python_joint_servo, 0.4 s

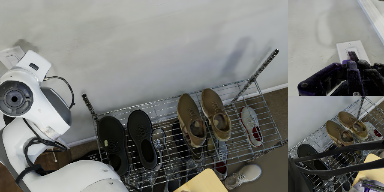R joints -6 -9 12 -126 -6 154 31, 643 67 432, 60 -2 -80, 27 95 18, 1. Camera 132 -27 1256, 30 -19 -93, -54 -84 0
arm.servo_j([-0.105, -0.148, 0.214, -2.193, -0.106, 2.686, 0.548])
arm.gripper.move(0.001)

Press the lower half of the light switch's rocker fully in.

arm.servo_j([-0.100, -0.071, 0.240, -2.070, -0.157, 2.626, 0.596])
arm.gripper.move(0.000)
